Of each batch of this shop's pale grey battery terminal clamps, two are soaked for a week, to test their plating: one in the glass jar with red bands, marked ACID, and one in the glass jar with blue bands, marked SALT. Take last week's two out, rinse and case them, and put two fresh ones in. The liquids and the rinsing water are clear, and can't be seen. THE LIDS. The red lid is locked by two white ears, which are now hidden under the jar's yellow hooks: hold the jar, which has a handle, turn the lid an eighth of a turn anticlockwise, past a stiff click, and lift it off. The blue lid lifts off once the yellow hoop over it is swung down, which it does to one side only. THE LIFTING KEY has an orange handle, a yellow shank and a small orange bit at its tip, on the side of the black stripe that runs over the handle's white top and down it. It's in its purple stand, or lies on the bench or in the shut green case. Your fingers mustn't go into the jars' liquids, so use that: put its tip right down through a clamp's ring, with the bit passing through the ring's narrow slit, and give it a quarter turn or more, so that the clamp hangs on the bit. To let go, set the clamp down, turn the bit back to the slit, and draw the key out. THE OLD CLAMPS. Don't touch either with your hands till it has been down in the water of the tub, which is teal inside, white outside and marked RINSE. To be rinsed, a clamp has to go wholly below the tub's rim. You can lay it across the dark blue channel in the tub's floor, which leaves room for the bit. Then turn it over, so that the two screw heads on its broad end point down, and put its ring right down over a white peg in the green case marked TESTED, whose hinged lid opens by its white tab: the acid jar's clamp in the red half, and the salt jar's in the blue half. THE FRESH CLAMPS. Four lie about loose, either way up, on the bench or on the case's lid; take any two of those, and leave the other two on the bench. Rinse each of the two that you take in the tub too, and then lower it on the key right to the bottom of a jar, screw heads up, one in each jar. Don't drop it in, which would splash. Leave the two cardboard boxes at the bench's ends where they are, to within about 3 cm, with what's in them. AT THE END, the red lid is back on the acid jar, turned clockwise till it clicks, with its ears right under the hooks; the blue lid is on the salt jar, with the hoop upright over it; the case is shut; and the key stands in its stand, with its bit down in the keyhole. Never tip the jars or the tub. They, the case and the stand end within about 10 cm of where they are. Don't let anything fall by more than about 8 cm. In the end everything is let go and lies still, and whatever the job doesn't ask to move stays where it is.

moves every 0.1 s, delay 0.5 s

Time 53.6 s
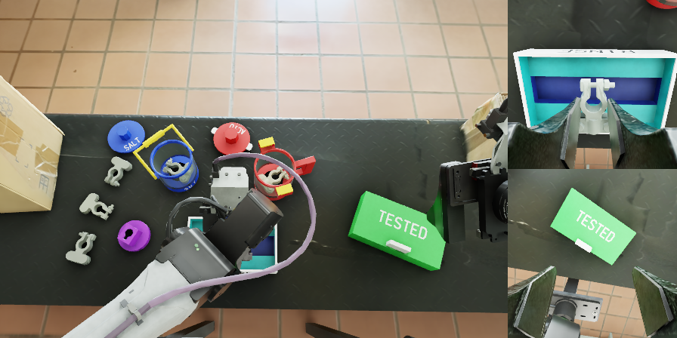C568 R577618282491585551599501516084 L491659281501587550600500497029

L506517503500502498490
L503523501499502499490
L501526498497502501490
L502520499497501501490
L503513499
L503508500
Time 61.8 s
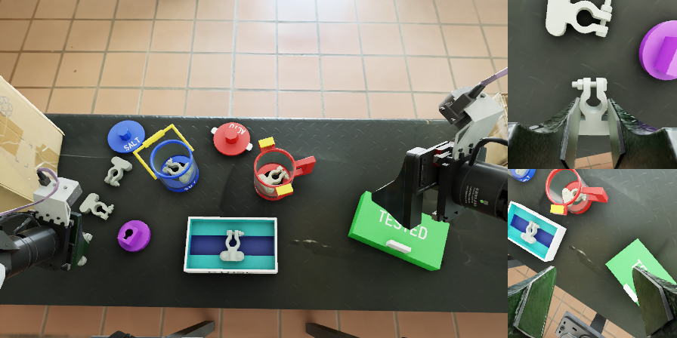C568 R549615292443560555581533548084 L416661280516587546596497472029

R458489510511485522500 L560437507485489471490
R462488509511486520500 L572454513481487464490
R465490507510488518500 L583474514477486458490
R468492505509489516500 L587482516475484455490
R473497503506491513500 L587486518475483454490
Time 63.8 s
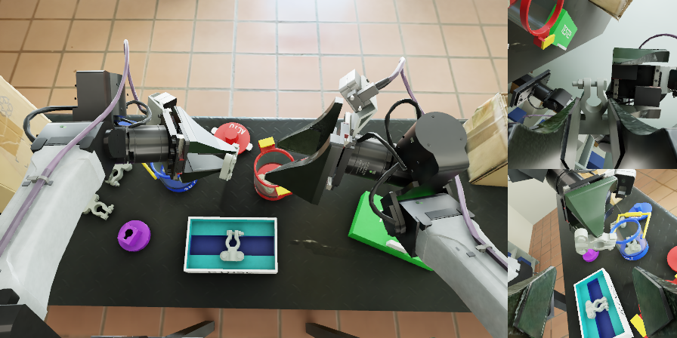C568 R510612301404500528524550583084 L496622307591536522522415548029

L503482498505502497490
L502483498506502497490
L502485498505502497490
L502488498504501498490
L501494500
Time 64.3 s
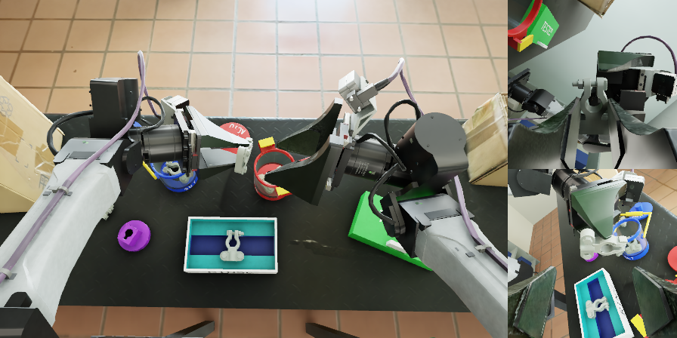C568 R510612301404500528524551583084 L499620308592531524515416551029

L501498501
L500500501
hold
hold
R491501506
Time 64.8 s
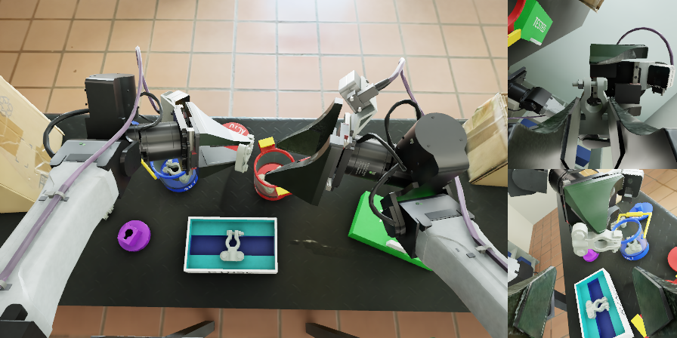C568 R510612301404500528524550583084 L500616307594527523513413547029

R481500511500501500500
R476500513
R477500517
R481497518
R483496517
R489496514
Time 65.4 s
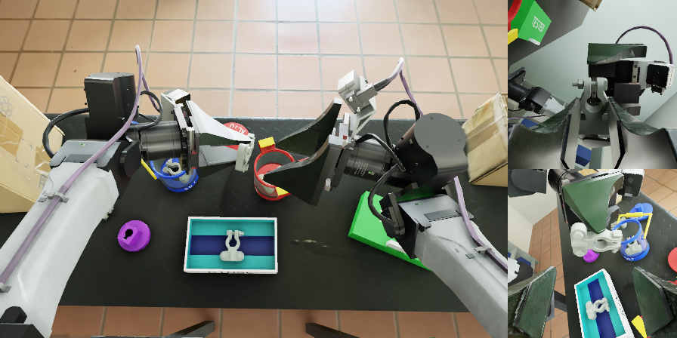C568 R508612300404500527524550583084 L500616307594526523513413547029

R494497513
R497498512
R498498511
R498498511
R497498510
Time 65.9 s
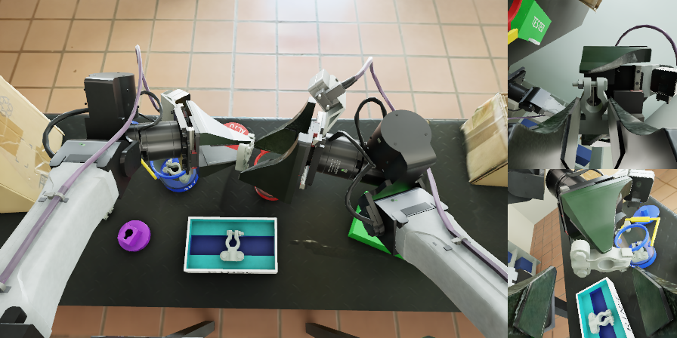C568 R500613302404501527524551583084 L500616307594526523513413547029

R498498508
R499497504
R500498502
R500498501
hold
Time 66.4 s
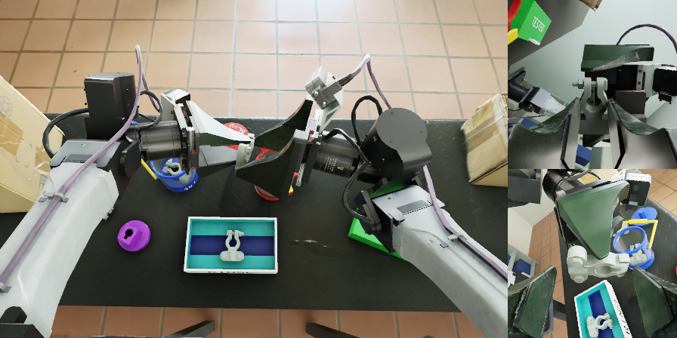C568 R499613304404501529525551582084 L500616307594526523513413547029

hold
hold
R500500500500499500460
R500500500500499500460
R500500500500499500460
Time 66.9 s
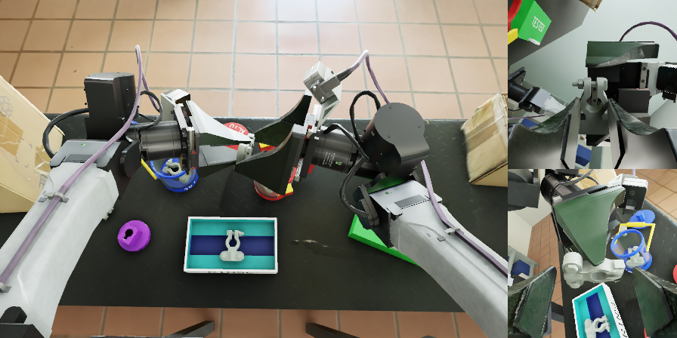C568 R499612305404500529525551583084 L500616307594526523513413547029

R500500499500499500460
R500500499500499500460
R500500499500499500460
L500500500500500500523
L500500500500500500523
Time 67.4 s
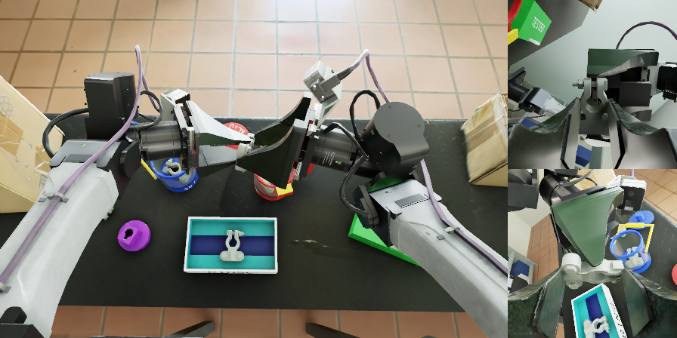C568 R499612305404500529525550583061 L500616307593527524513413547029

L500500500500500500521
R500498499
R500497499
R500498499
hold
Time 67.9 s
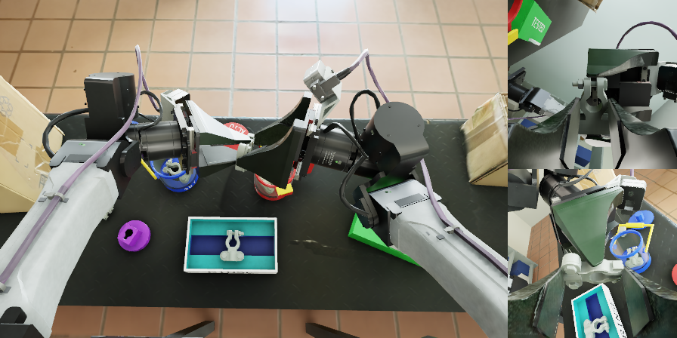C568 R499613305404501529525551582061 L500616307593527524513413547050

R513507494499500497490 L489501492499502501500
R526515490497499495490 L478502485498503502500
R525521485497498489490 L468501481499502507500
R518524479498496484490 L462503478500502512500
R503528473498493478490 L458505472502503520500
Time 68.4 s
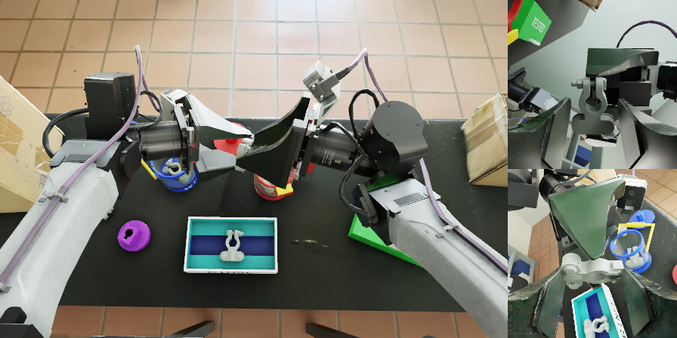C568 R499612305404501528524550583061 L500616307593527523513413547051

R495529473499491474490 L455509468503504528500
R490532473499489469490 L446512462504504536500
R492538472499490464490 L439513457505504542500
R491547470499489457490 L434510453506504545500
R491558468498488451490 L431508452507505547500
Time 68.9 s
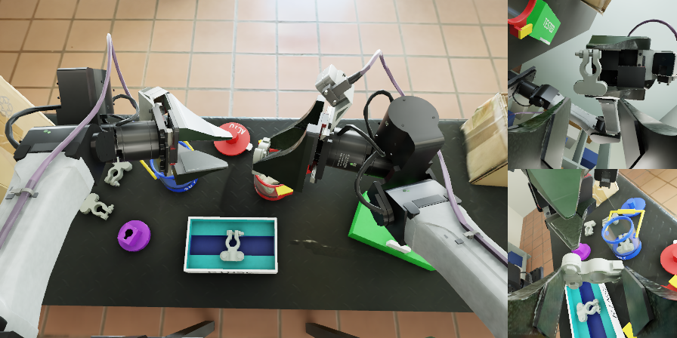C568 R505617303404512527529546584061 L489613305590535526522412543051

R492564464497486446490 L430507453507505548500
R497563463497486444490 L428508455506504548500
R501559463498486442490 L428507457506504548500
R506555464500486442490 L427505459507503548500
R506551466501485443490 L432504461506502546500
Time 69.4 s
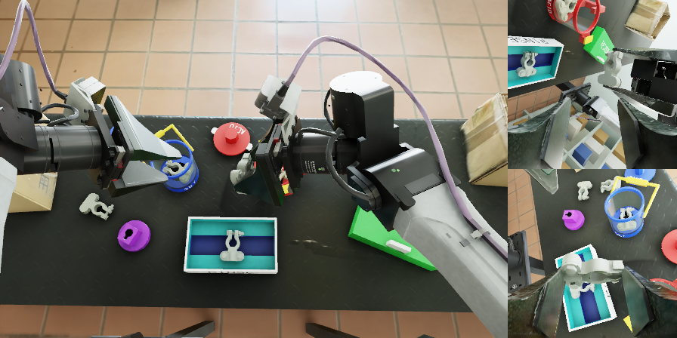C568 R494622296412545514529527592061 L466612297563568537562427529051

R507547468502485443490 L436506461504501543500
R502545475503487451490 L447511469501500534500
R499543479504488457490 L455512477499500526500
R515540484501493467490 L469511489498501517500
R530537488499497473490 L479511496497501510500
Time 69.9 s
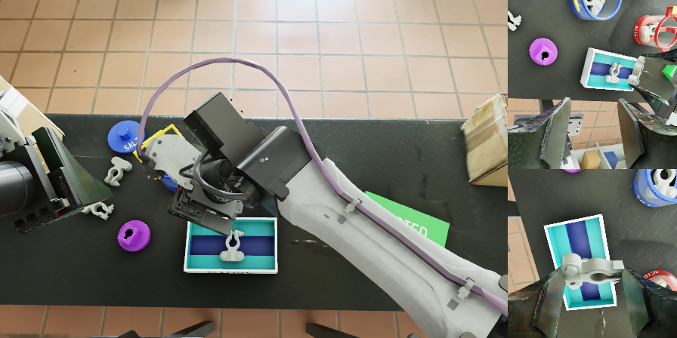C568 R477642284456590501516507599061 L439609281512584554594473521051

R538523490498500479490 L487510499496501506500
R537515494498501483490 L489510499496501504500
R533511494497501485490 L490510499496500503500
R531510493497501486490 L491510499497500503500
R530509493497501486490 L493508499497500502500
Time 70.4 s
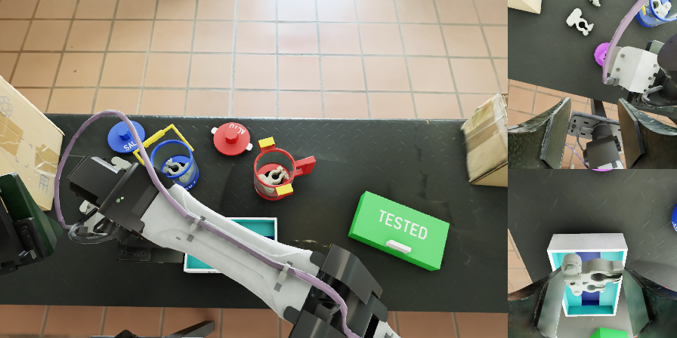C568 R466656278485599502502499600061 L429609274491582557598495521051

R529509493496501486490 L494505499
R527507493496500488490 L496502500
R521506494497500490490 L498502501
R516505495497500493490
R509502496498500496490
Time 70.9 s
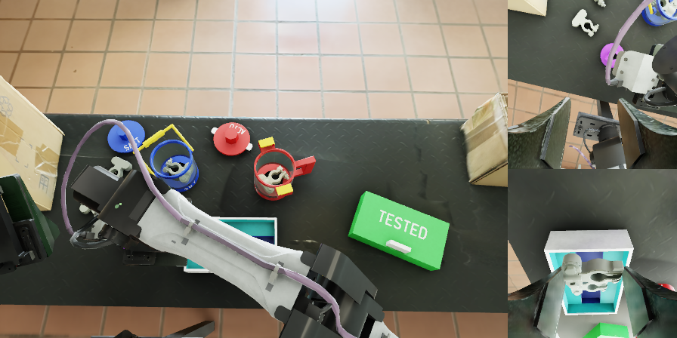C568 R469658278489599503503497600061 L427611274490583555598498520051

R504502498
R501501499
hold
hold
hold
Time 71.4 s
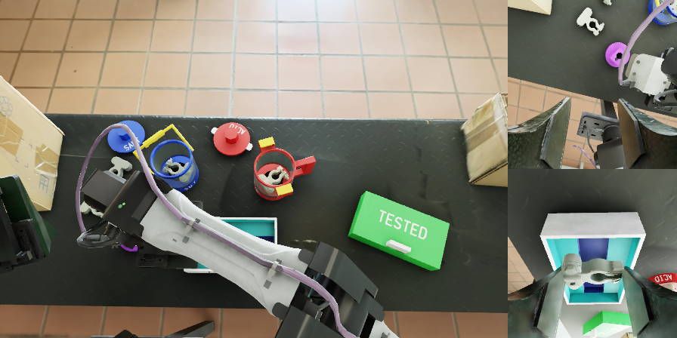C568 R475659276498600500503500600061 L426612274489583555598500521051

hold
hold
hold
R498507502
R497515503501501501490
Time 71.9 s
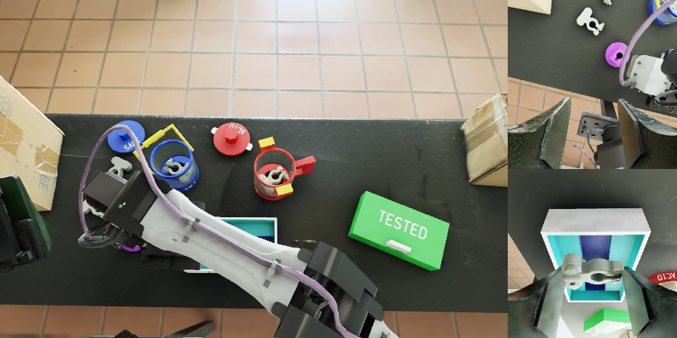C568 R476660276500600499503501600061 L426612274489583555598500521051

R497519503
R495521504502501502490
R493518504502501503490
R492516505503501504490
R492510505503501504490
R492506505503501504490
R491503505503501504490
R492502505503501503490
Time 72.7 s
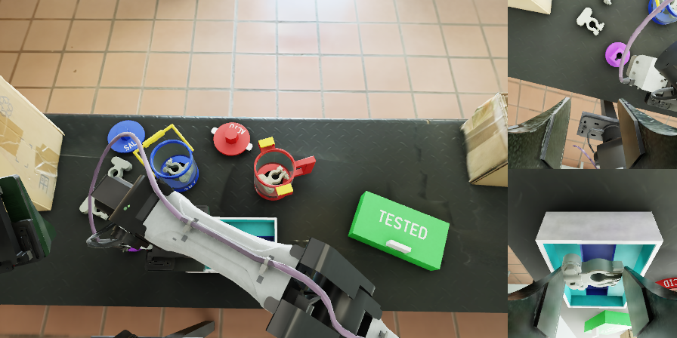C568 R478665275503600498503502600061 L426612274489583555598500521051

R493502504502501503490
R493502504502501503490
R494502503502501503490
R496501503
R498501501
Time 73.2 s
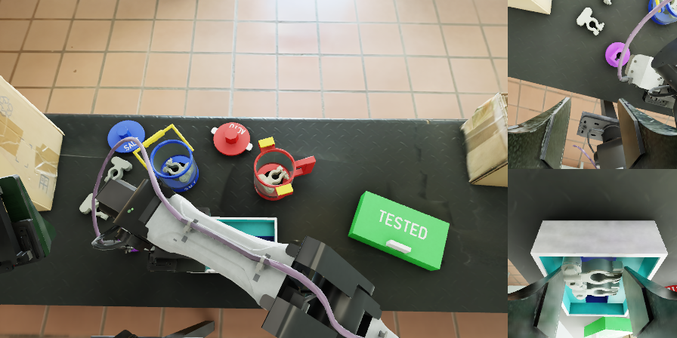C568 R477668276502600498503502600061 L426612274489583555598500521051

hold
hold
hold
hold
hold
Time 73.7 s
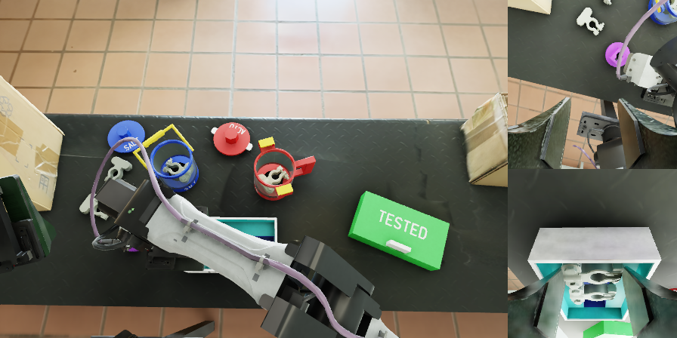C568 R476668277500600500503500600061 L426612274489583555598500521051

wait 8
R500499500500500500514
R500499500500500500508
R500499500500500500507
hold
hold
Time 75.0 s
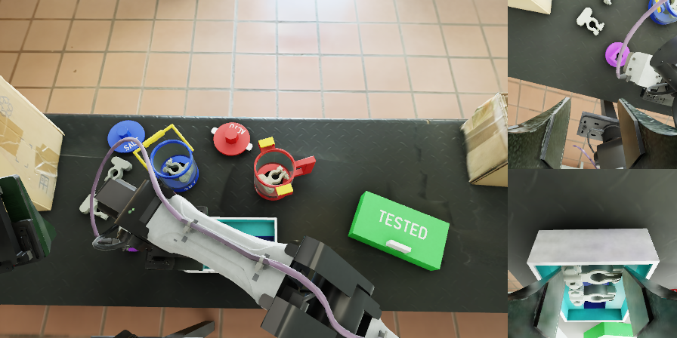C568 R476668277499600500504500600061 L426612274489583555598500521051

hold
hold
R501487499
R502475499500500499500
R503461503504506503500
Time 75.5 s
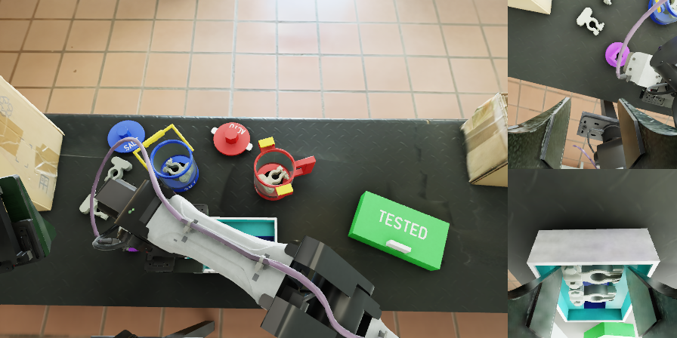C568 R476668277499600500504500600070 L426612274489583555598500521051

R503450508509512507500
R525446507514522510500
R547443505518529512500
R562449504522536514500
R559453510526539518500
R554464513528540520495
R552473514529541521495
R553482514529541520500
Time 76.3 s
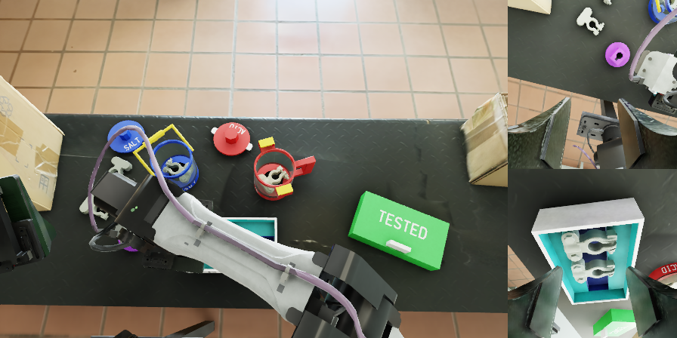C568 R488653275497599511524490597070 L426612274489583555598500521051

R554486514529541520500
R555488515530541520500
R555489516531541520500
R555492516531541520500
R556495516531540520500
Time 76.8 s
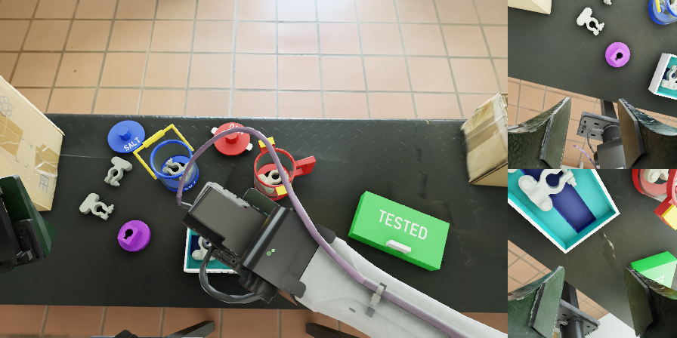C568 R517643273495591542568473568066 L426612274489583555598500521051

R557500515531539520500
R557503514531538520500
R556507513529537518500
R555509512528535516500
R544505511524529513500
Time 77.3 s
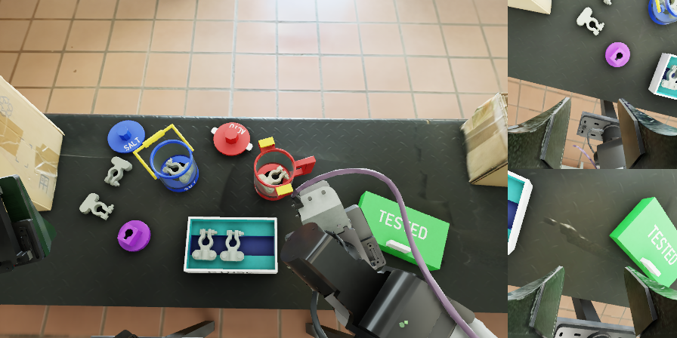C568 R542644273506575566594473523066 L426612274489583555598500521051

R534502510520523510500
R516493512516513507500
R505488513513506505500
R498486514511502503500
R497486513509501503500
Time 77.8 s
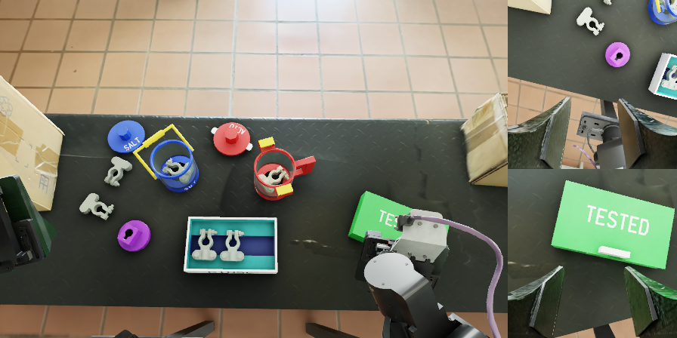C568 R568653271530557576595491470066 L426612274489583555598500521051

R497487512508500502500
R497488511508500502500
R498489509507501502500
R499491507505501501500
R500494504503500500500
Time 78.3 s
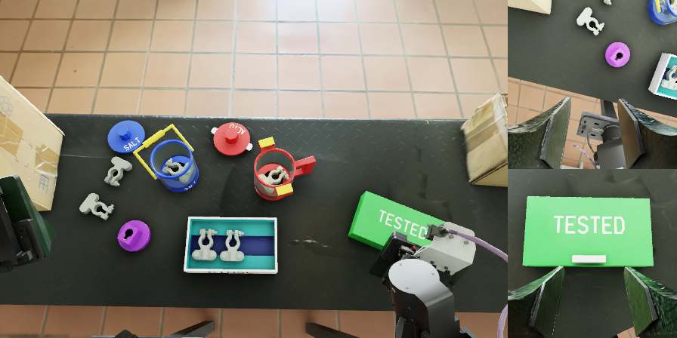C568 R573654272536553577591497459066 L426612274489583555598500521051

R500496502
R501498501
hold
hold
hold
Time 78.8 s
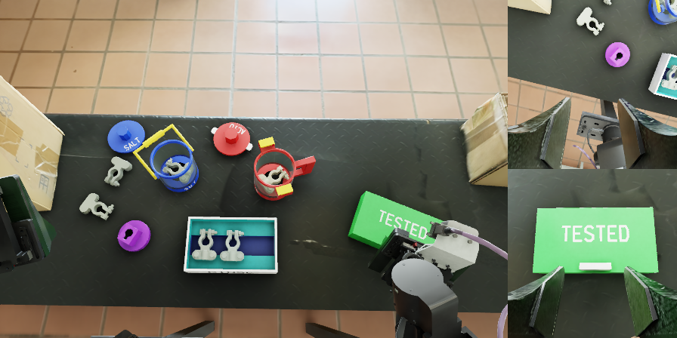C568 R572652274535549580591502459066 L426612274489583555598500521051

hold
R500509503501500501500
R501519507
R501523508
R499521508
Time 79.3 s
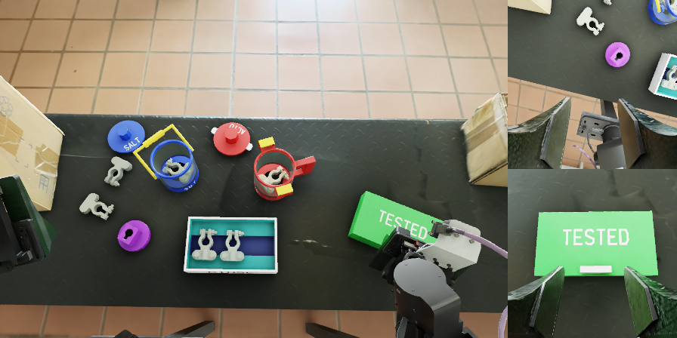C568 R572651275536548580591501459066 L426612274489583555598500521051

R496517507500496502500
R496518504498497501500
R496514502498497501500
R495509502498497501500
R495506502498497501500
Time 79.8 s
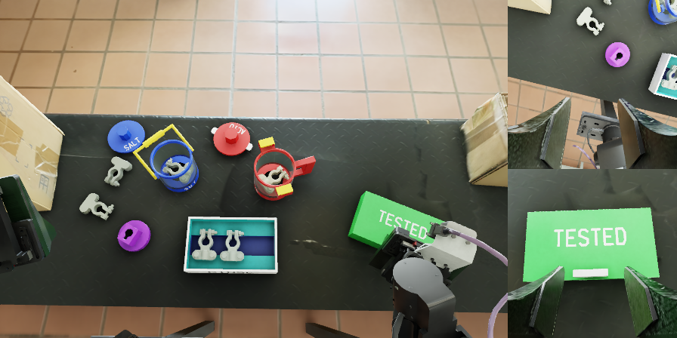C568 R574657276539547579590501456066 L426612274489583555598500521051

R495506501498497501500
R496507500497497501500
R496507499498497501500
R497507499498498501500
R497505499
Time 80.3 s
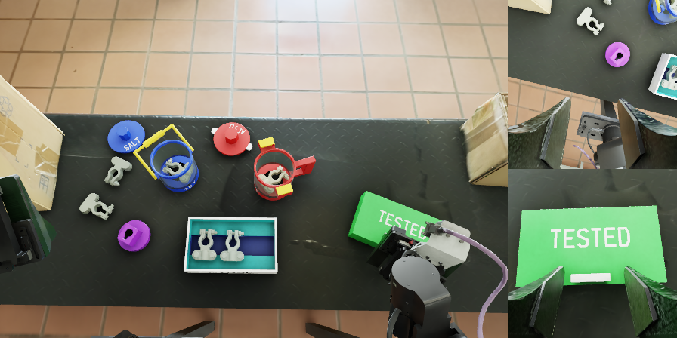C568 R575660277538546580590501456066 L426612274489583555598500521051

R498502500
hold
hold
hold
hold
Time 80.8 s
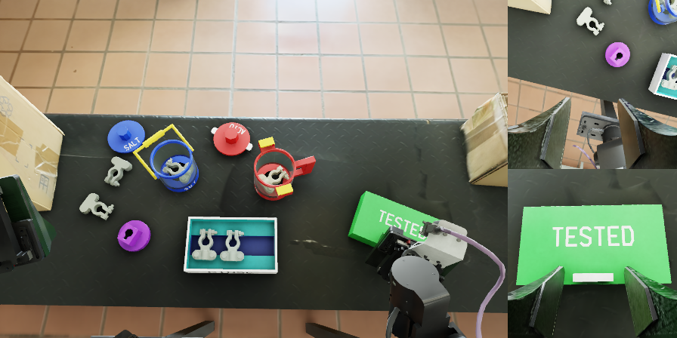C568 R574661277536548580591501458066 L426612274489583555598500521051

R500499500500500500495
R500499500500500500495
R500500500500500500495
R500500500500500500495
R500499500500500500495
R500499500500500500495
R500499500500500500495
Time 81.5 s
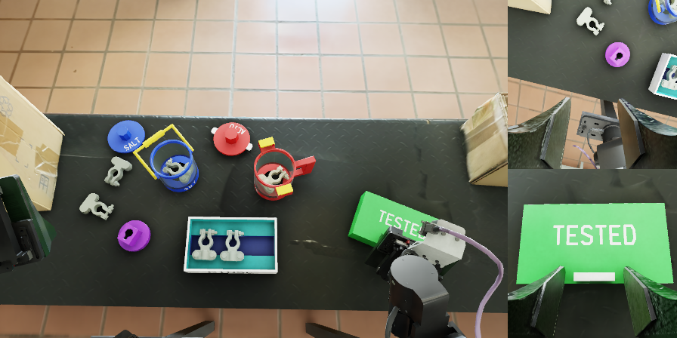C568 R574662277536548580591501459061 L426612274489583555598500521051

R500499500500500500495
R500500500500500500495
R500500500500500500495
R500499500500500500495
R500500500500500500495
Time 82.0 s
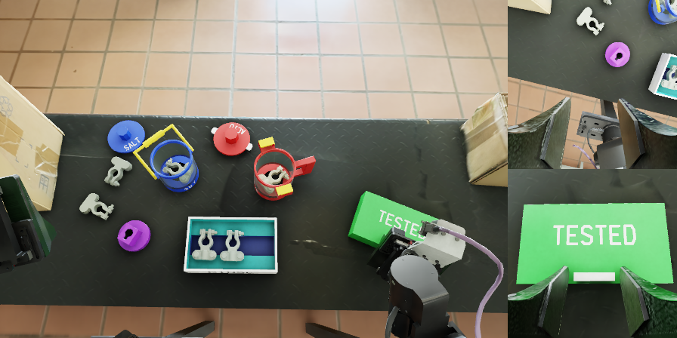C568 R574662277536548580591501459054 L426612274489583555598500521051

R500500500500500500495
R500499500500500500495
R500500500500500500495
R500500500500500500495
R500500500500500500495
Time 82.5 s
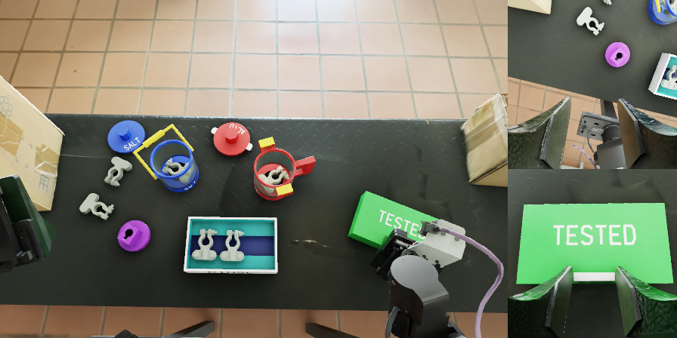C568 R574662277536548580591501459045 L426612274489583555598500521051

R500500500500500500495
R500500500500500500495
R500500500500500500495
R498499498491498504508
R496499496482495507500
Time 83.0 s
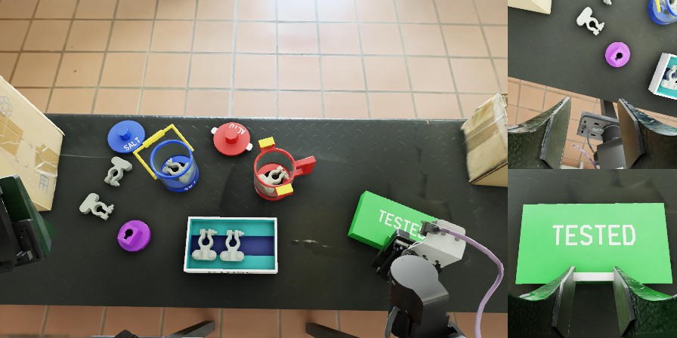C568 R574662277536548580591501459040 L426612274489583555598500521051

R497492497474496510500
R499487498470497512500
R500484499469497513500
R500484498469497513500
R500484498469497513500
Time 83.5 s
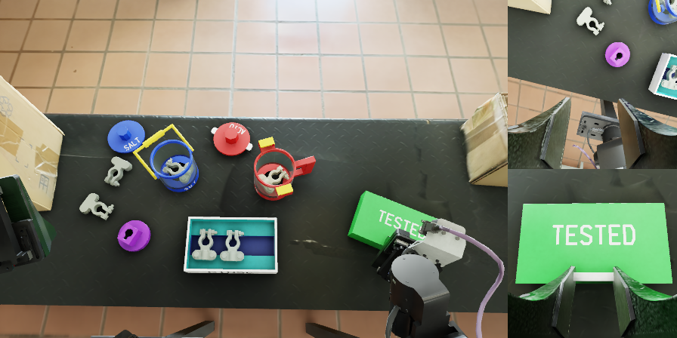C568 R574661277534554577591501459040 L426612274489583555598500521051

R500484498468497513500
R501484499468497514500
R501485498467497514500
R501485498468498514500
R502485499468498514500
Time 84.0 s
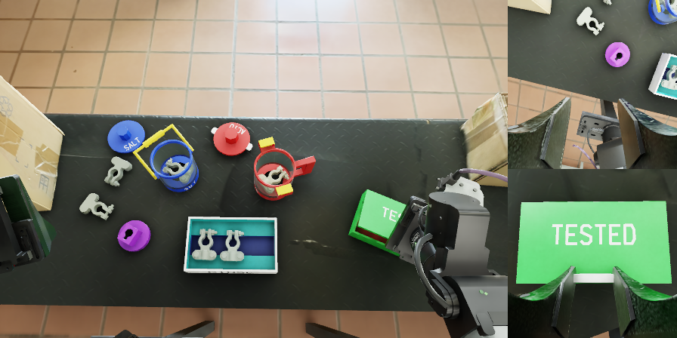C568 R576654281522585548591500458040 L426612274489583555598500521051

R502486500470498514500
R503487501470499514500
R505489507474499512500
R507491511477499511500
R508495514484499507500
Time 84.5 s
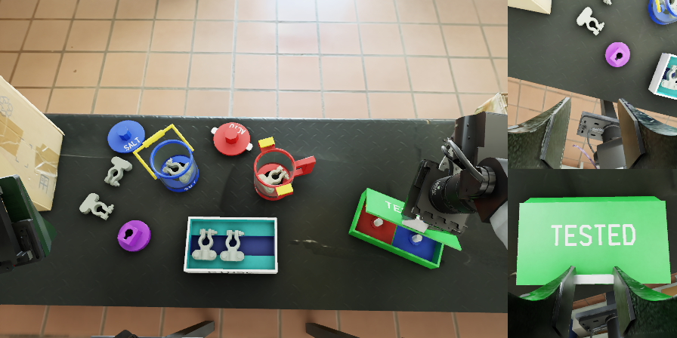C568 R578649287508598515591499458040 L426612274489583555598500521051

R509497515489499505500
R508500514492499504500
R509502515494500503500
R508505513494500503500
R508506512494500502500
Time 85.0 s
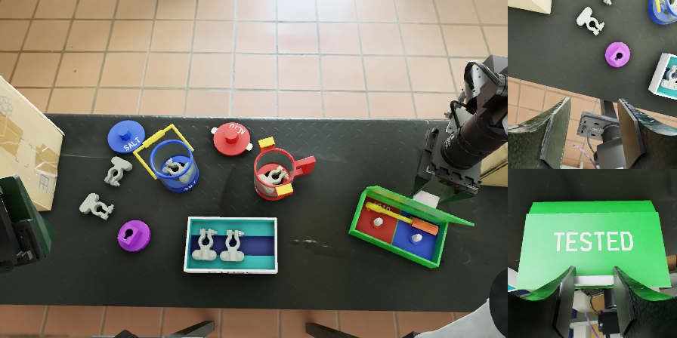C568 R584647300497600491591499458040 L426612274489583555598500521051

R504504503494500502500
R501501495494500502500
R499498489494500503500
R499498489494500503500
R499498489494500502500
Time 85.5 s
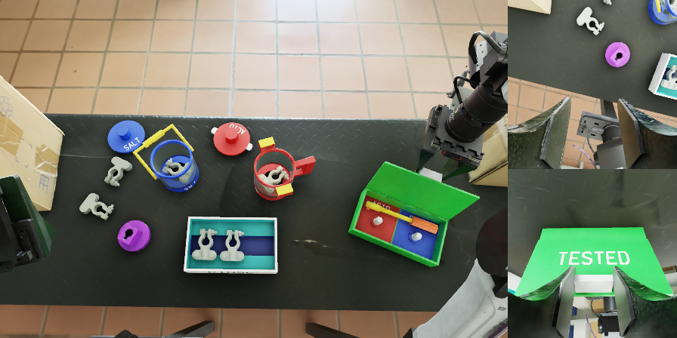C568 R588649310497600492591499459040 L426612274489583555598500521051

R499498489494500502500
R499498489494500502500
R499498489494500502500
R499498489495500502500
R498498490495500501500
R498499492496500501500
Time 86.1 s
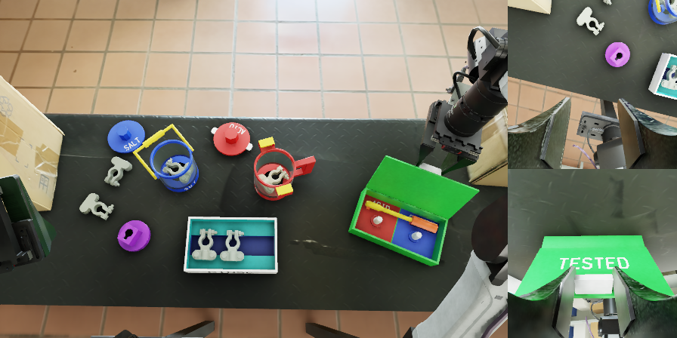C568 R589650312497600492591500459040 L426612274489583555598500521051

R498500493497500501500
R499501496
R499501496
R499501496
R499501497
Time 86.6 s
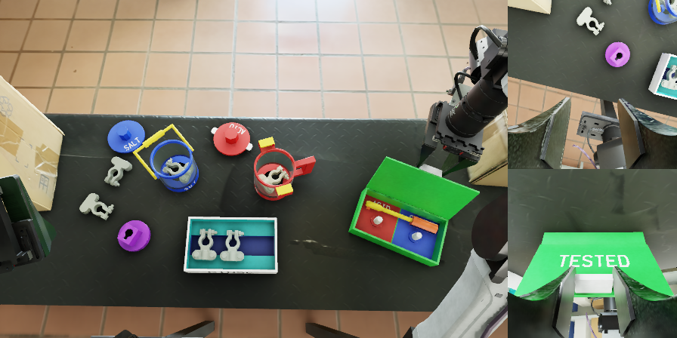C568 R589649310494599489591500458040 L426612274489583555598500521051

R499501497
R499501497
R500501497
R500501498
R500501498
R500502499
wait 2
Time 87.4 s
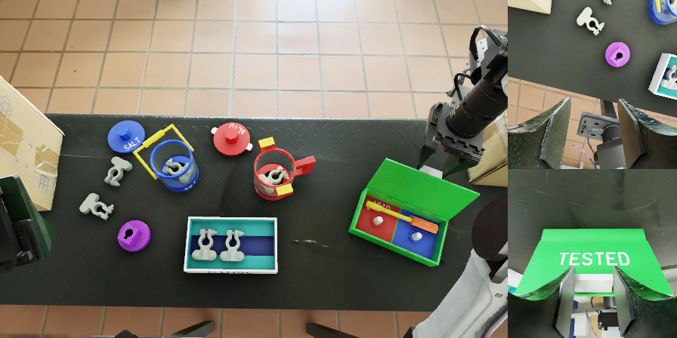C568 R588649310494599488591500458040 L426612274489583555598500521051

hold
R500502499499500500521
R500502499499500500521
R501501503501500499514
R501501508503500498500
R501501508504500498500
R501501508503500498500
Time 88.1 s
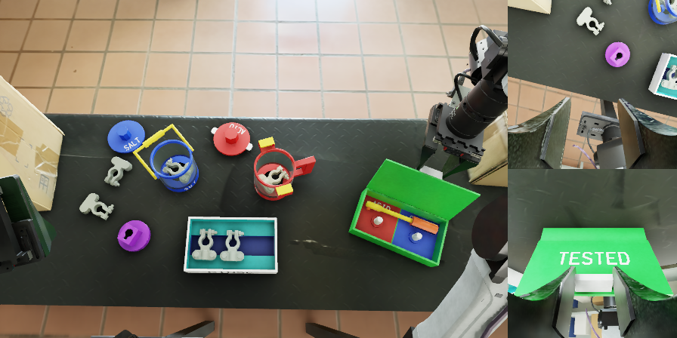C568 R588649308493599486591500458046 L426612274489583555598500521051

R503489511508500497500
R504477513512500496500
R507462520519498495500
R509447528526496494500
R503433515533489493500
R496426499536482494500
R485427473537473495500
R478432461539466495500
R474453454538464495500
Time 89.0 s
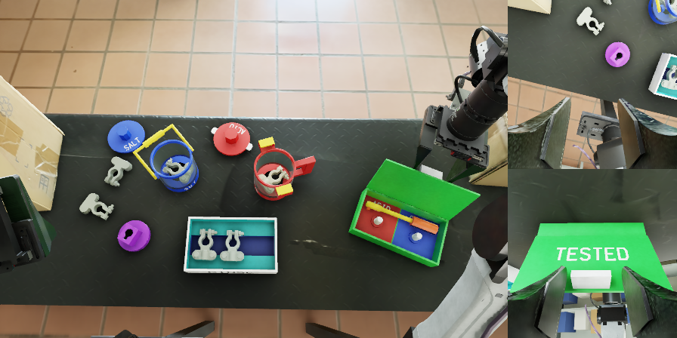C568 R589646309494599489591501459060 L426612274489583555598500521051

R474467454537464495500
R479480468532471496500
R485485481528477497500
R493487501521485498500
R497489511516491498500
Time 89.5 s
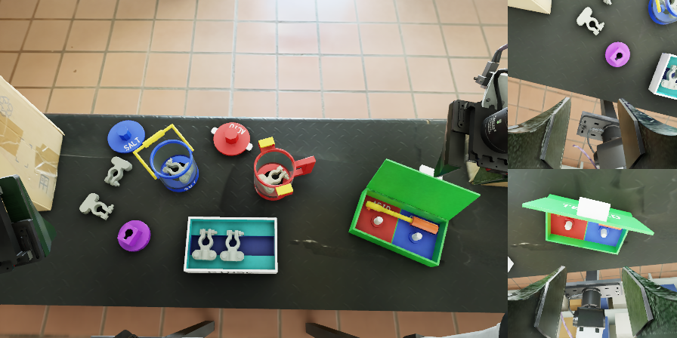C568 R584623293498597523599505488060 L426612274489583555598500521051

R499488517514494499500
R499488516513496499500
R499488515512497499500
R499488514511498499500
R499489512510498499500
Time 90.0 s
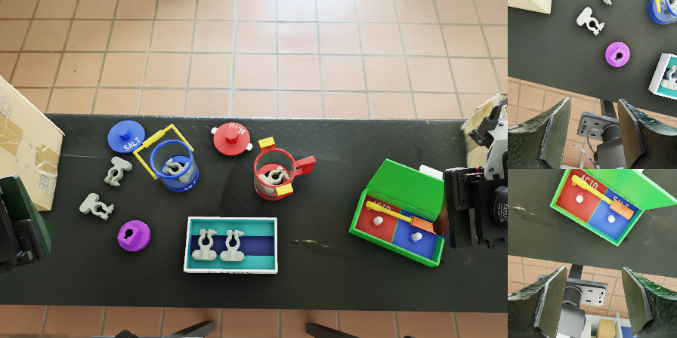C568 R577621278492591541599503513060 L426612274489583555598500521051

R499491508508499500500
R500494506505499500500
R500498503
hold
hold
